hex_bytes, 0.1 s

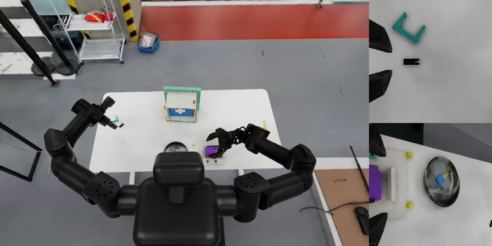R 118 1194 488, -71 70 -2, -3 0 100, 88. L -461 1192 649, 17 96 21, 78 0 -63, 31. Camera 1256, -1 87 49, 100 1 0

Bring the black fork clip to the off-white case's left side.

80E8097FA7FC8047F3110800800800800800800A98
